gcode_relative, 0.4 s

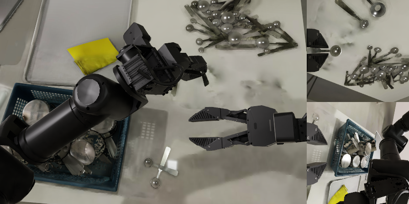R 305 -46 173, 0 88 -48, 98 9 16, 37. L 476 -56 137, 32 -58 -75, 44 -61 66, 11. Camera 154 39 782, 33 3 -95, 8 -100 0

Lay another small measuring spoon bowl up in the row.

T1 G91 G1 X-30.5 Y12.1 Z-33.1 A-9.3 B2.8 C-6.6 S37.5
T2 G91 G1 X9.1 Y-13.9 Z-26.0 A13.4 B-5.8 C-8.2 S0.0
